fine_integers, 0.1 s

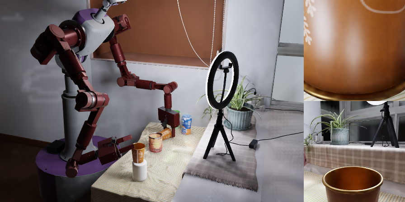R 403 -346 213, 82 48 30, 50 -86 0, 92. L 444 178 31, 6 1 -100, -83 56 -4, 72. Camera 1000 -1676 957, -32 88 -34, 94 34 0
40303,-34556,21293,-15895,-4285,-21616,9174,44418,17824,3098,-14537,27207,-301,7230

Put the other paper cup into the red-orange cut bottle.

40321,-34553,21298,-15885,-4282,-21615,9166,44419,17825,3097,-14532,27209,-327,6617
